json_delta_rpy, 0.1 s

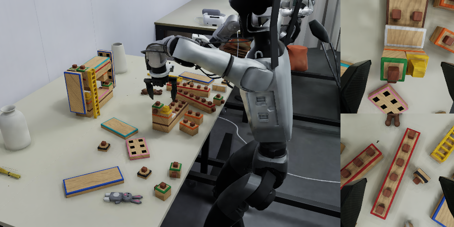R 288 -269 130, 58 24 -77, 38 -92 0, 74. L 309 45 116, -5 -12 -99, -100 -2 5, 74. Camera -87 1000 638, 31 -81 -49, -93 -36 0

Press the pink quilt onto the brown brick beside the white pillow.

{"right": {"grip": 0.92}, "left": {"position": {"x": 1.5, "y": 16.7, "z": 14.5}, "rotation": {"roll": -7.7, "pitch": 1.5, "yaw": 3.9}, "grip": 0.99}}
